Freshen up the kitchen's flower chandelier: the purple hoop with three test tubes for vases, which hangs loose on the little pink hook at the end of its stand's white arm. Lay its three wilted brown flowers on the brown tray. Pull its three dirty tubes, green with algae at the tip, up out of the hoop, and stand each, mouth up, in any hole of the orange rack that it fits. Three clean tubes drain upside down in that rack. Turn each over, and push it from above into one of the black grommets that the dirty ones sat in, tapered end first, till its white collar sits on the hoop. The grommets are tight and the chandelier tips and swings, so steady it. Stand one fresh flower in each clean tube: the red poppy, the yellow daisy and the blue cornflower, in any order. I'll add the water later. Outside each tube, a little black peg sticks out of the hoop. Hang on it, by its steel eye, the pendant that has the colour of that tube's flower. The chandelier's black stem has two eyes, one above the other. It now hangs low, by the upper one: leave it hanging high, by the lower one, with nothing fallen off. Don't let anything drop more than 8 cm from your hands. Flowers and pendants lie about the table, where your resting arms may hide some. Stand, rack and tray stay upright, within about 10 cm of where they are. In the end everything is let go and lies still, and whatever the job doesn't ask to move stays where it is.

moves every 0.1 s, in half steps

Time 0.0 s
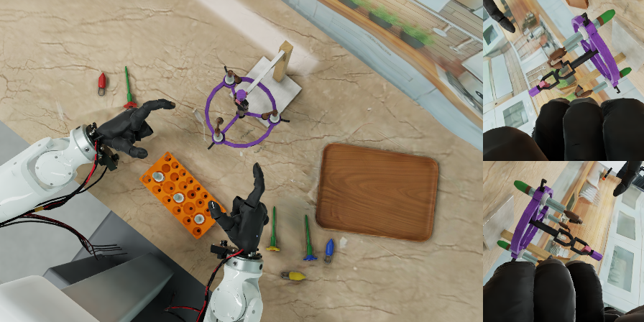C585 R491772263434492574427486433094e474761130 L456772289589500455545509589091e338760228

R509500510498496494500
R517500522494492487500
R529498535492486479495
R538494543491482476495
R546492551490482472484
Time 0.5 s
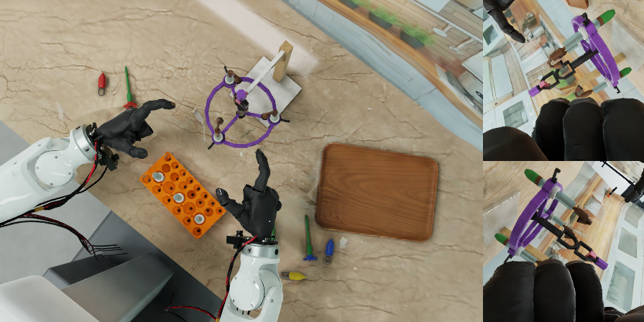C585 R497773270426508566433492426085e484761137 L456772289589500455545509589091e338760228

R549490553489482470486
R549490553489482470482
R550488552490482472488
R549488554490482472483
R549488554490482472487
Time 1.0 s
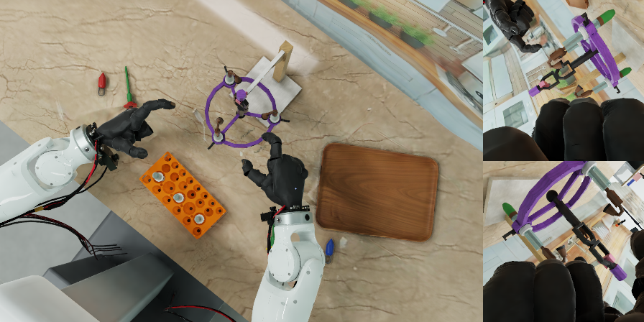C585 R508772282421534551446498416050e500758153 L456772289589500455545509589091e338760228

R549488553490482472482
R551486554489482470488
R549486554490482472490
R544484552491482476494
R529488535495490483500
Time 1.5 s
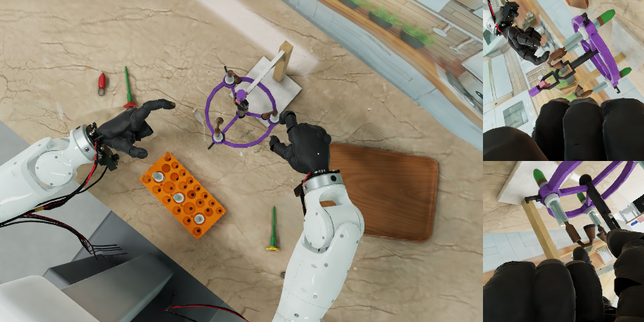C585 R519770294425556534460501409028e512750172 L456772289589500455545509589091e338760228

R522492531496492485500
R517502529494488485500
R517498530494490487500
R513498523495494489500
R503502516496494493500
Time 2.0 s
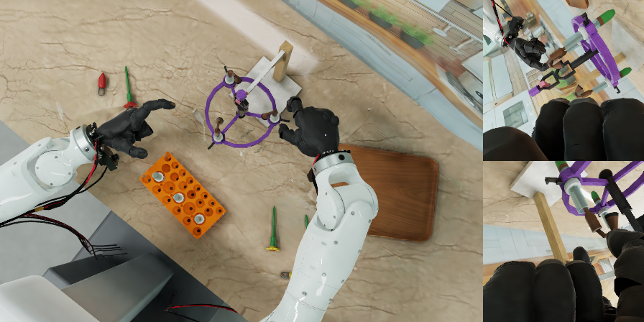C585 R523770300429566526467501406028e514745182 L456772289589500455545509589091e338760228

R496508514498494494500
R495512512498496494500
R493510510496496495500
R495508510496496495500
R495508510498496494500
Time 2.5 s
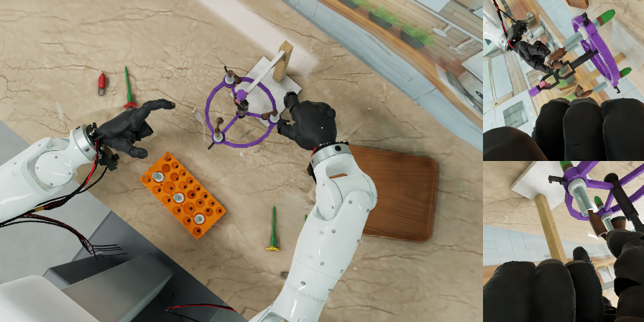C585 R522773303432570521470500404028e514743186 L456772289589500455545509589091e338760228

R496506507
R497502503
hold
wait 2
R496504501500494500500
R492506502500488500500
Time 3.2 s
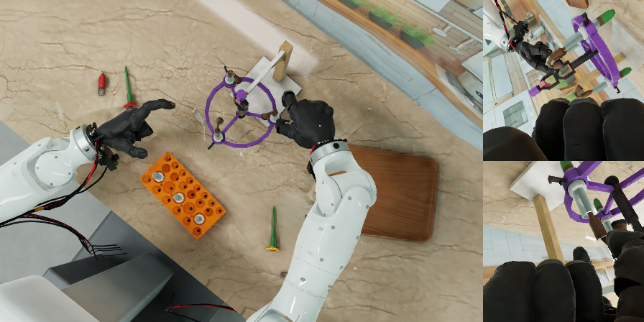C585 R521774303432571519474501403028e514742188 L456772289589500455545509589091e338760228

R491508505500484500500
R491508505499482498500
R492508507499484498500
R492508507500486500500
R491510505500494500500
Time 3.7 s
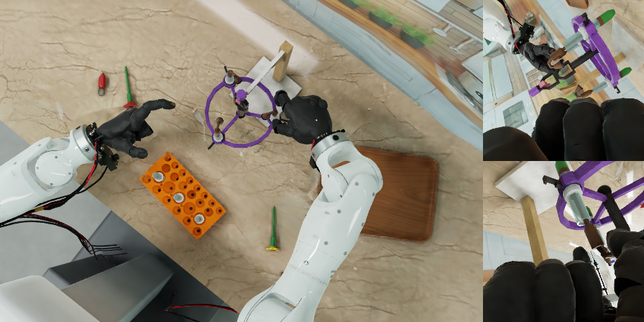C585 R519776304430571509488501401028e513738195 L456772289589500455545509589091e338760228

R491510505
R488510501
R487512500e505498496
R488512501e505496496
R498510499
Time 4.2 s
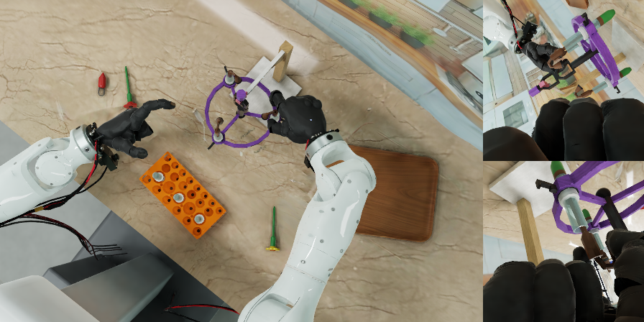C585 R516778304430571509488501401028e514738195 L456772289589500455545509589091e338760228

hold
hold
hold
hold
R502500499500500500473
R500500500500500500473
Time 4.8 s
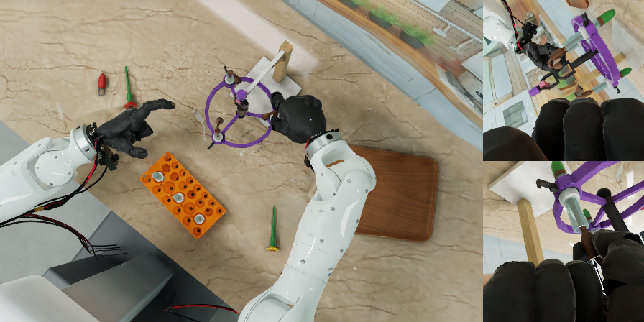C585 R516778304431571509488501401011e514738195 L456772289589500455545509589091e338760228

R500500500500500500492
R500500500500500500492
R500500500500500500492
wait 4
R500488500
R500474500
R500450500
R501436502
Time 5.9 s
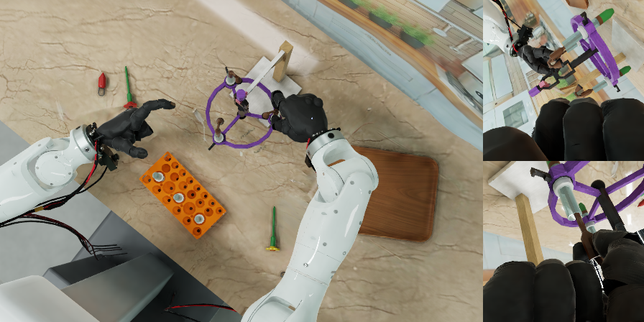C585 R516772304430571509488500401011e515737194 L456772289589500455545509589091e338760228

R501420502
R501414502
R515426494499502488492
R528444488495504476492
R542484480495504470492
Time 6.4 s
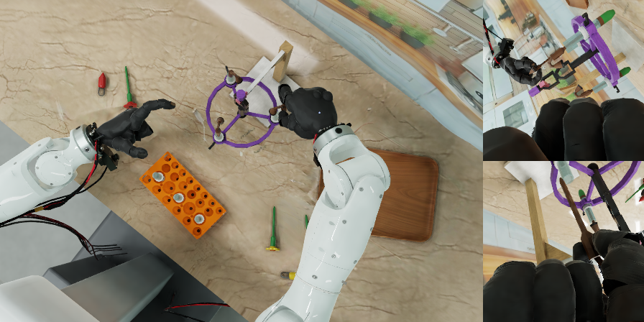C585 R520757302439579508485499401011e519733191 L456772289589500455545509589091e338760228

R549518473494504466492
R532522480494504479492
R526524482495504483492
R539538478493504475492
R533536478494504479492
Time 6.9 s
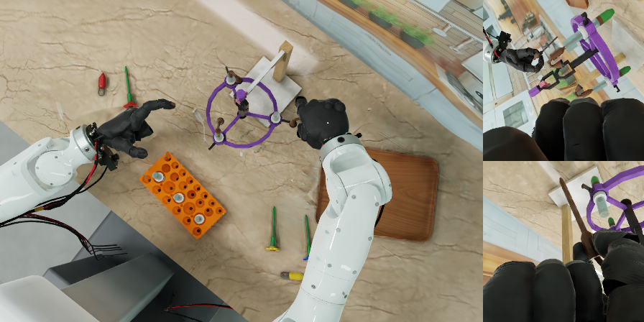C585 R531764297458591506481497402011e522732185 L456772289589500455545509589091e338760228

R531534478494504479492
R541542476493504475492
R533536478494504479492
R533536478494504479492
R539542476493504475492
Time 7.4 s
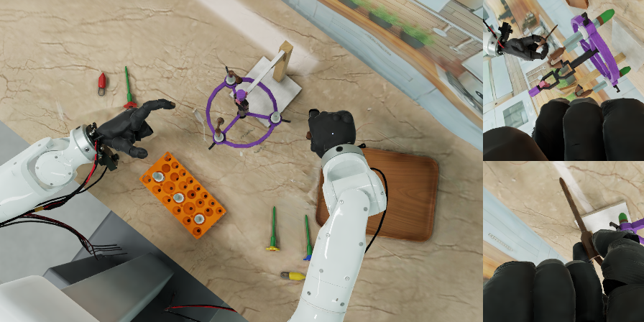C585 R541773292479598502476497403011e523733181 L456772289589500455545509589091e338760228

R533538478492504479492
R531538478494504479492
R539540478495504474492
R531538477493502481492
R531538478492504479492
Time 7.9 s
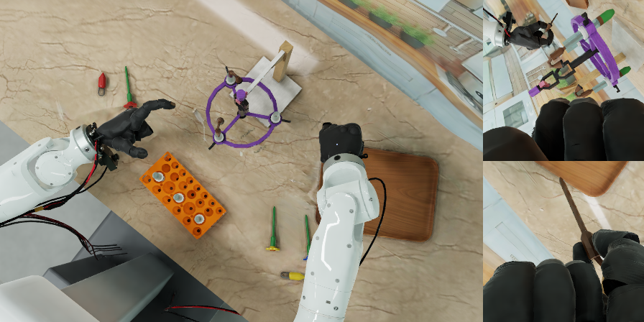C585 R551782286500600497471497404011e524734177 L456772289589500455545509589091e338760228

R543542477492506473492
R529540479494502481492
R529540477494502481492
R540546474493506475492
R531544478492504479492
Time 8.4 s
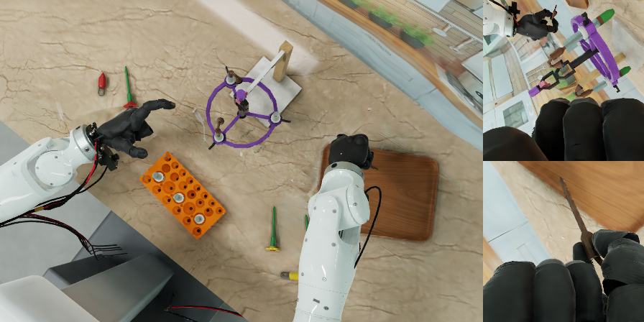C585 R562792281522597491467498406011e523735175 L456772289589500455545509589091e338760228

R527550480493504481492
R532556480494504479492
R525558480493504481492
R515554485494504487492
R505546494498502492492
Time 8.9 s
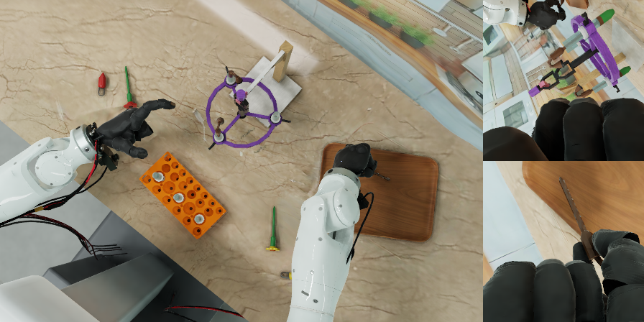C585 R569803277537592486463500407011e521738176 L456772289589500455545509589091e338760228

R501542496498500494492
R501534496496500495492
R499520496
R498516499
R498516501
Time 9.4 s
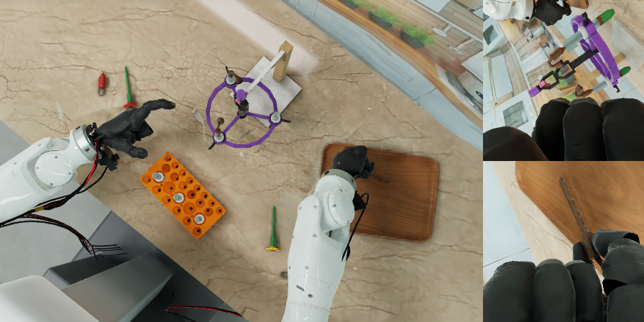C585 R570809277540590484463500407011e520740178 L456772289589500455545509589091e338760228

R498520499
R496518501
R498518499
R498518499
R498514499
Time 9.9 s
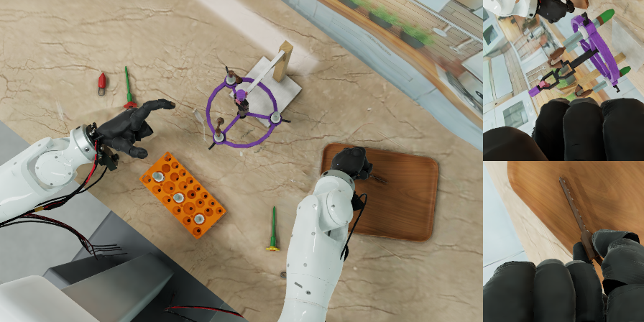C585 R570813277539590484463500407011e519741179 L456772289589500455545509589091e338760228

R496508501
R496504501
hold
hold
R498502501500500500520
R498502501500500500520
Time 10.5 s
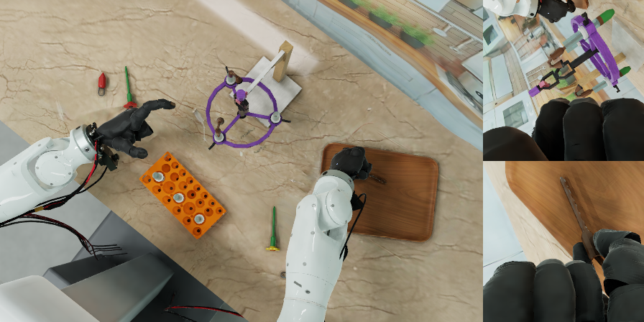C585 R569813277539590484463500407018e519741179 L456772289589500455545509589091e338760228

R498502501500500500513
hold
hold
hold
hold
R494480500
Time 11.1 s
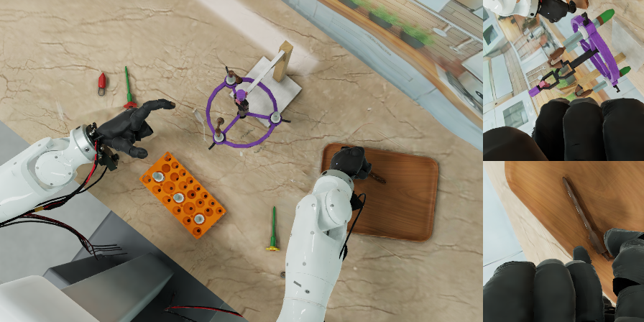C585 R569813277539590484463500407026e519741178 L456772289589500455545509589091e338760228

R488458503
R465444508502488493500
R443442510505476488500
R428460504504474486500
R427476498502476487500
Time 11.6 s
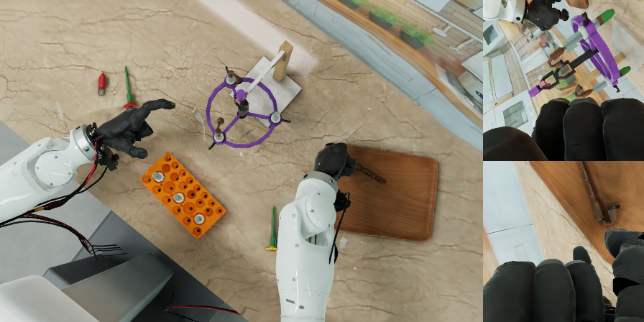C585 R558802278549587492476505403026e522739171 L456772289589500455545509589091e338760228

R431484499501478489500
R433484499501478489500
R431482499500478487500
R433484499501480489500
R432484497504478491500
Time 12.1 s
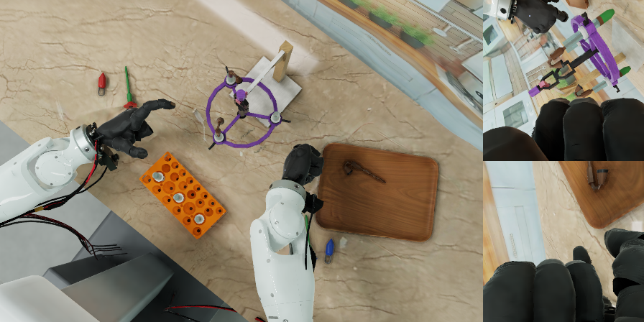C585 R541797278559581504496507400026e523738165 L456772289589500455545509589091e338760228

R432482495503478489500
R434484494501480489500
R432480497501478489500
R432478495500478487500
R434480494501478489500
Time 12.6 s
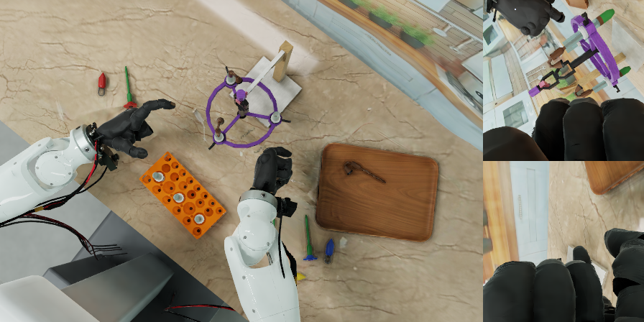C585 R524792278565574517516509402026e523737161 L456772289589500455545509589091e338760228

R432480495501478489500
R432478495500478487500
R432476497501478489500
R435474500501478489500
R434472502501478489500
